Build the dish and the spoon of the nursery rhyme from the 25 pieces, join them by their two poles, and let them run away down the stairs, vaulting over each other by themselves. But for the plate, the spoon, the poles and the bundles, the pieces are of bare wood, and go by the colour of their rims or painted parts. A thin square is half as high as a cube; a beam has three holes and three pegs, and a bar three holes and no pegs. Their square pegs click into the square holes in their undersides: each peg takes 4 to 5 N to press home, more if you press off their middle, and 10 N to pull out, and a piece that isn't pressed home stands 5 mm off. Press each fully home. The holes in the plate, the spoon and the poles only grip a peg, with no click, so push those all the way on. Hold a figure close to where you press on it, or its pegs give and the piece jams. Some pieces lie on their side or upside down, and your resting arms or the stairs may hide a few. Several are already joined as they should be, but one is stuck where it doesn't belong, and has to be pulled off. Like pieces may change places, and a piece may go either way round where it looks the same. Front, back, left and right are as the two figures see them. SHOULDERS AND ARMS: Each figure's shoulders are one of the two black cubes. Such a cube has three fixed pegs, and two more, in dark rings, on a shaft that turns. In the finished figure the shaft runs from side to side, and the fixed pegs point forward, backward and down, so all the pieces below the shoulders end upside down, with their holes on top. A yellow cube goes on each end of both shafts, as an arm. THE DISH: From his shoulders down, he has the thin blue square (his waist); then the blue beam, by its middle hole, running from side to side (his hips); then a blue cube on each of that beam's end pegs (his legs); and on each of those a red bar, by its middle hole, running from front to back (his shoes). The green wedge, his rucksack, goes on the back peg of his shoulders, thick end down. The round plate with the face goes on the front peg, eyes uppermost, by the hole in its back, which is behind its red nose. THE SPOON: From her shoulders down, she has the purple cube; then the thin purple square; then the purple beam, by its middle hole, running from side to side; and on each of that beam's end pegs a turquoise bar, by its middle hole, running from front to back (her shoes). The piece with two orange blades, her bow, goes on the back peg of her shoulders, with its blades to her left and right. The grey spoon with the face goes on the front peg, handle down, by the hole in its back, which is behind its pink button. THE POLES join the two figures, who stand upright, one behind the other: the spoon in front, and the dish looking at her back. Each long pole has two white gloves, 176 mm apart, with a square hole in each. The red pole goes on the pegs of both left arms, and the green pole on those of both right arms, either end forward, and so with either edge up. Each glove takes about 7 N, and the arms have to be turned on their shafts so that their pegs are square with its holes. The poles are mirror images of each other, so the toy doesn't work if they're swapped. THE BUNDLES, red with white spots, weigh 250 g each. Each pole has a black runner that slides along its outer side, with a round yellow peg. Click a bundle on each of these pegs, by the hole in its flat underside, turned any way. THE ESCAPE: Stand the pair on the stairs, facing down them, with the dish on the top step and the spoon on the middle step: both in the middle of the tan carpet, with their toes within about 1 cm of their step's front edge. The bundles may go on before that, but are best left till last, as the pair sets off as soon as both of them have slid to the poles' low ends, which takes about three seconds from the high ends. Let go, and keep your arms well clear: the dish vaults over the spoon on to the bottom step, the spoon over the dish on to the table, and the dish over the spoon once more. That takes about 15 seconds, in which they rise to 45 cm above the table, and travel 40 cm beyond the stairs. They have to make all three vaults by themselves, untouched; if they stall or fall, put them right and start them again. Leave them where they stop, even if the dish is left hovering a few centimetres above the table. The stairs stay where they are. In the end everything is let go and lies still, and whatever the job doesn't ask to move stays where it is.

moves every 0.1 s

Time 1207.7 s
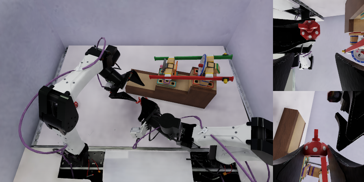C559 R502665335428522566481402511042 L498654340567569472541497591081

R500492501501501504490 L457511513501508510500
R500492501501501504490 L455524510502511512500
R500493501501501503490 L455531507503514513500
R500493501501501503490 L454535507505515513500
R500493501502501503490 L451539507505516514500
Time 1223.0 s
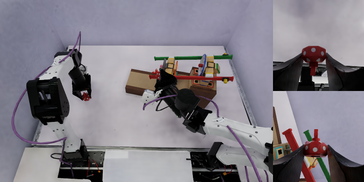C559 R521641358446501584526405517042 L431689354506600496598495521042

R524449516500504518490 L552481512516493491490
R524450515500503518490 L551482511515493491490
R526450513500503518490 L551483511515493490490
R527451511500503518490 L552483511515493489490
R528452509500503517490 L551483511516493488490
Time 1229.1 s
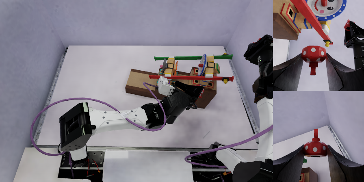C559 R614615371530508595593519469042 L560643338558517579515402510042

L504480501503500491490
L505480501503500491490
L505480501503500491490
L505481501503500492490
L505481501503500492490
L505481501503500492490
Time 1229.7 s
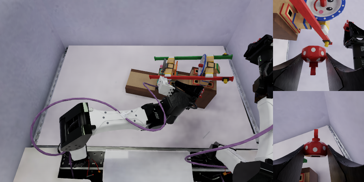C559 R614615371530508595593519469042 L560642338558517579514402510042

L505481501503500492490
L505481501503500492490
L505481501503500492490
L504482500503500492490
L503485500502500494490
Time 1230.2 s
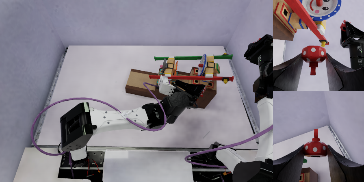C559 R614615371530508595593519469042 L561640338559513580510401509042

L502489500502500495490
L501493499501500497490
L501494499
L501496499
L501497499
L501497499
L501496499
L501497499
L501497499
L501497499
L501497499
L501497499
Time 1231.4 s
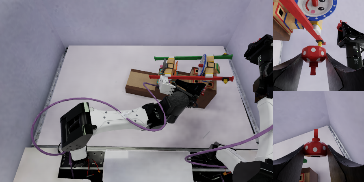C559 R614615371530508595593519469042 L561638338559511580508401508042

L501497499
L501498499
L501498499
hold
hold
R502506504500500506490 L514500495500498495490
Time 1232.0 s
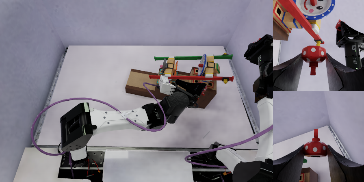C559 R614615371530508595593520469042 L562638338559510580507401508042

R503512509500500511490 L528500490501496491490
R504516511500500515490 L536500488501494488490
R502517514501500517490 L539506487500493486490
R500516515503499519490 L536507492500491484490
R498514514504498518490 L530503498499489484490
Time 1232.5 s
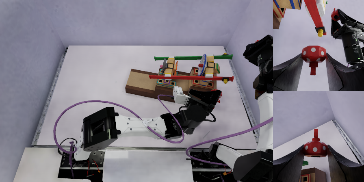C559 R616621374529514595588535468042 L578641331556502583494400507042

R496515517505497520490 L525500510499491486490
R494518520506497523490 L520497520499493490490
R491521522506496525490 L513493525500495493490
R489524523506495527490 L507494525500497496490
R487522522506494527490 L500499520
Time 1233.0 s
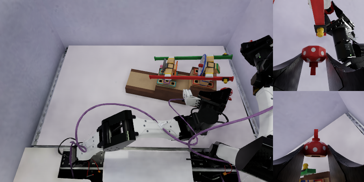C559 R615627382522516596576559473042 L587640335550496586482402506042

R485519521507493527490 L498502514
R483516519507492527490 L498504508
R481514518507492527490 L500505505
R479514516507491527490 L500505505
R477513514507491527490 L500505505
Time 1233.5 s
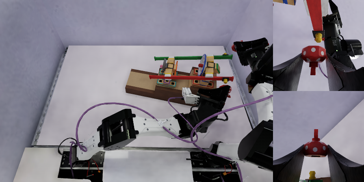C559 R610633389511515598555582482042 L586640337549496587481402506042

R476513511506491526490 L500505504
R477511508505491523490 L500504504
R478509505505492520490 L500504504
R479507503504492517490 L500504504
R480507500503493514490 L500504504
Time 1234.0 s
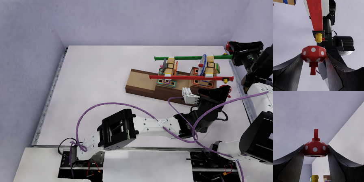C559 R606636393501511599533594489042 L586640337549496587481402506042

R481508499503493512490 L500504504
R483508496502494510490 L500504504
R485509493501495508490 L500505504
R486509492500496506490 L500505504
R488508493500497504490 L501505502
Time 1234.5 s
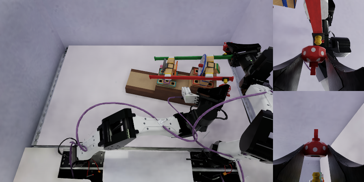C559 R603638392496510599524597492042 L586640338549496587480402506042

R490506494501497502490 L501504500
R491503495 L502504499
R491502495 L502504498
R491503495 L502504498
R492504495 L502504498
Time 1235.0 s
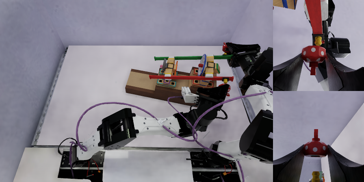C559 R603637392495509599523597492042 L586640338548496587480402506042

R492505495 L502504499
R492505495 L502504498
R492505495 L502504498
R492504495 L502503498
R492504495 L502503499
R493503496 L502503498
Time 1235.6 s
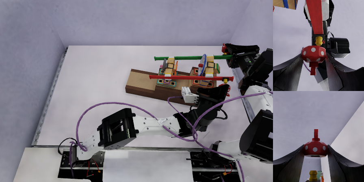C559 R603639392495509599523597492042 L586640338548496587481402506042

R493500496 L502503498
R494499496 L502503498
R494499496 L502503498
R494499496 L502503499
R494500496 L502503498
R494500496 L501502499
R494499497 L501502499
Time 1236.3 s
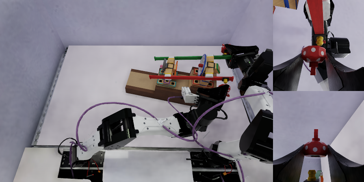C559 R602640392495510599523597492042 L586641338549497587482402507042

R495497497 L501501499
R495496497
R496497497
R496497497
R496497497
R496497497
R496497497
R496497497
R497497498
